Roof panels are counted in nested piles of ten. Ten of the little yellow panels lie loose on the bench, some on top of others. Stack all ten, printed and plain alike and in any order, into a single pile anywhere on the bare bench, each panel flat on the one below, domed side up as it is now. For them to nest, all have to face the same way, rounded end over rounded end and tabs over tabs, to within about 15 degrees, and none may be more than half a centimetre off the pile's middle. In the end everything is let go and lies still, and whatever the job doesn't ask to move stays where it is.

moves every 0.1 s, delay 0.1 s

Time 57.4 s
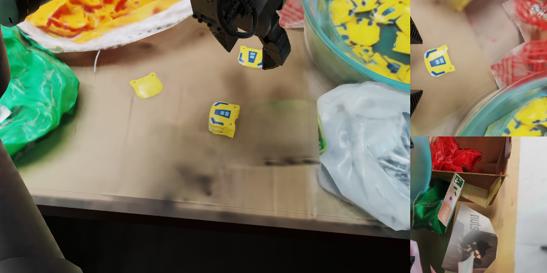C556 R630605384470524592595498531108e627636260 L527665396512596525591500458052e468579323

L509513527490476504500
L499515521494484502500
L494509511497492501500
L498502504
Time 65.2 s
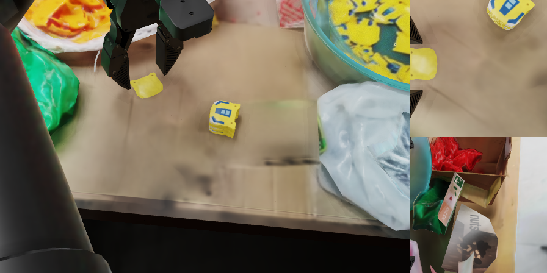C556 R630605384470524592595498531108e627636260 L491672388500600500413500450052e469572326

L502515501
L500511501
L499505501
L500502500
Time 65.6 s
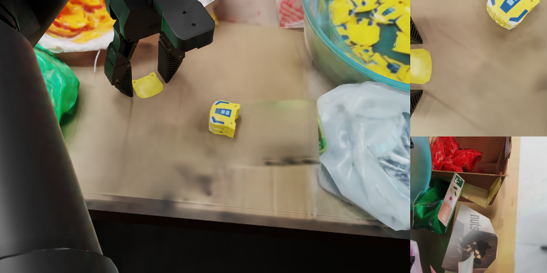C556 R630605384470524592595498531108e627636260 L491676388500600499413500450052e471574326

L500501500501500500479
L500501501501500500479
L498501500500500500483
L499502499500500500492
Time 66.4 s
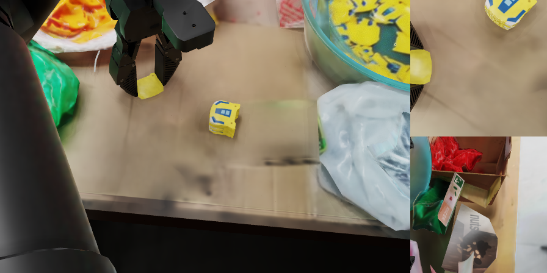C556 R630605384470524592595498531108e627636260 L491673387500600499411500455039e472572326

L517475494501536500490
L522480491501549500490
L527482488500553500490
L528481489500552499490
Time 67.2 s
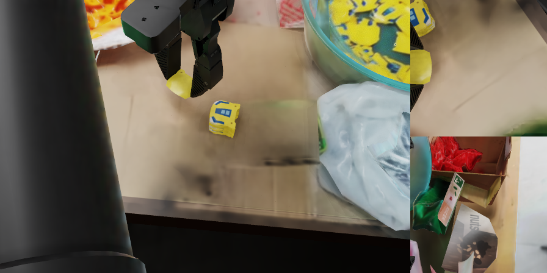C556 R630605384470524592595498531108e627636260 L508663379500600501437499578039e482556328

L531500479499560500490
L525502478499556501490e489481494
L516504483499542501490e489491496
L513507485498528499490
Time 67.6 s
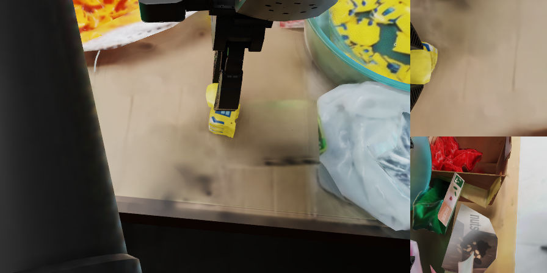C556 R630605384470524592595498531108e627636260 L520664373500600500509500600039e479548326

L505504493499514500490
L500500496500504500490
hold
hold
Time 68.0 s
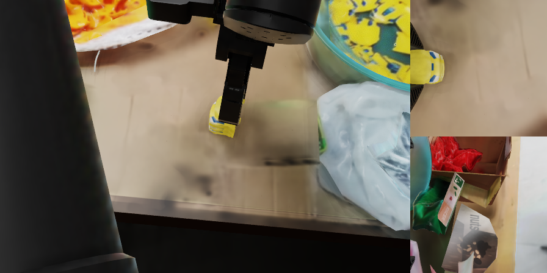C556 R630605384470524592595498531108e627636260 L521665371500600500521500598039e478547326

hold
hold
hold
hold
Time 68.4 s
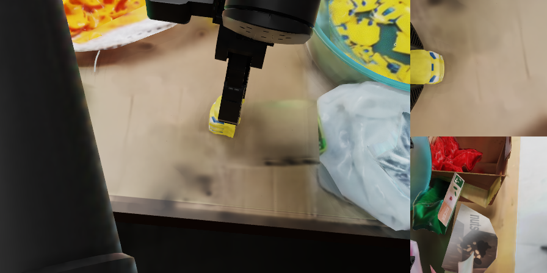C556 R630605384470524592595498531108e627636260 L521665371500600500521500598039e478547326

hold
L499503501
L496506501
L496507501
L497506500
L499504500e495510501
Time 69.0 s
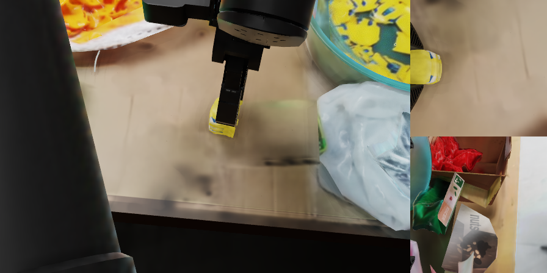C556 R630605384470524592595498531108e627636260 L520667371500600500521500598039e477548326

L499503500e494510501
L500503497
L500502498
hold
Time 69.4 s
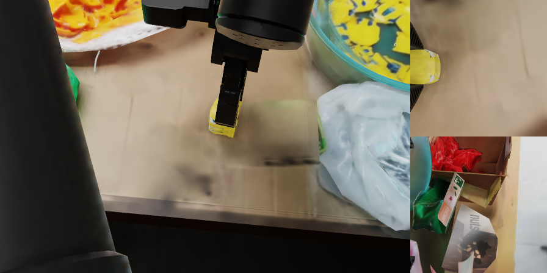C556 R630605384470524592595498531108e627636260 L520667371500600500521500598039e476551326

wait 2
Le497505501
L500501500500500500514e497505500
L501501499499500500514
L501500500500500500511
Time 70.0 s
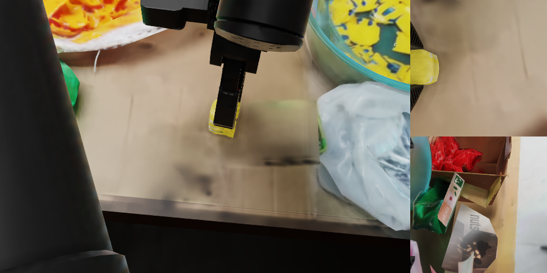C556 R630605384470524592595498531108e627636260 L520668371500600500521500598047e475551326

L500500501500500500505
hold
hold
hold
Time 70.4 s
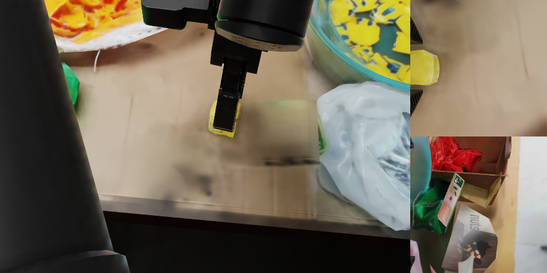C556 R630605384470524592595498531108e627636260 L520668371500600500521500598052e475551326

hold
L500494500
L500488500
L502479501501500500510
L504474500501500500510
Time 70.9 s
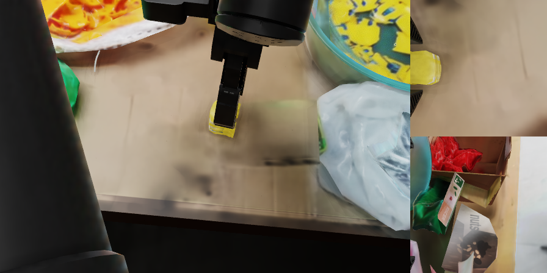C556 R630605384470524592595498531108e627636260 L520664371500600500521500598054e475549325

L506472499500500500515
L507473499500500500511
L506479500500500500507
L505486500
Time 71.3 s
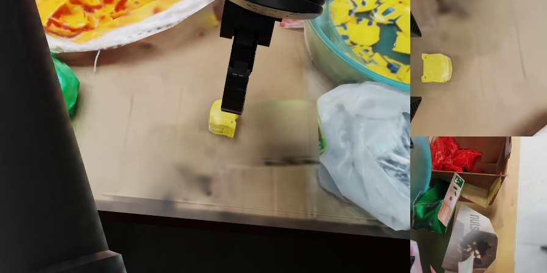C556 R630605384470524592595498531108e627636260 L522653371500600500521500598069e474544324

L503493499e498500500
L502497499e497503500
L501501498
hold
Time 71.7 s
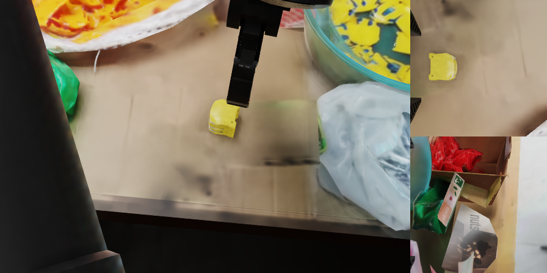C556 R630605384470524592595498531108e627636260 L523652371500600500521500598069e474543324

hold
hold
hold
hold
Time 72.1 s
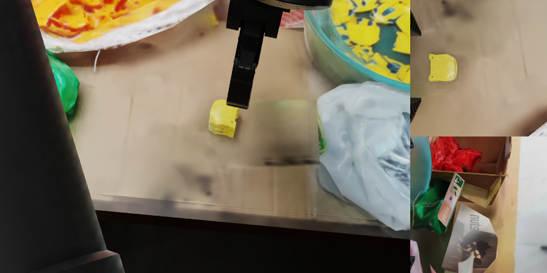C556 R630605384470524592595498531108e627636260 L523652371500600499521501598069e474543324

hold
hold
hold
hold
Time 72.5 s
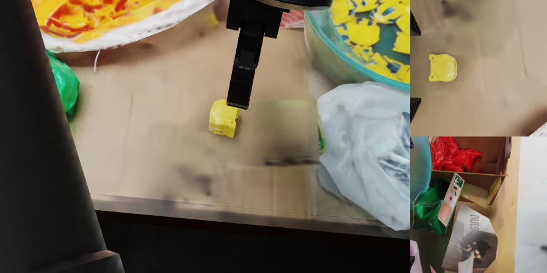C556 R630605384470524592595498531108e627636260 L523652371500600499521501598069e474543324

hold
hold
hold
hold
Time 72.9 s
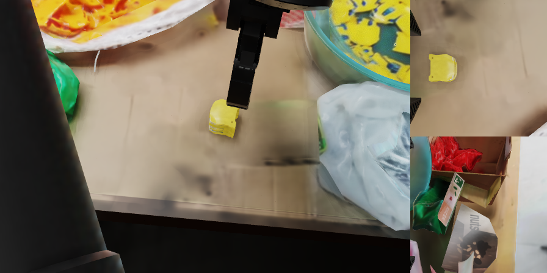C556 R630605384470524592595498531108e627636260 L523652371500600499521501598069e474543324

done
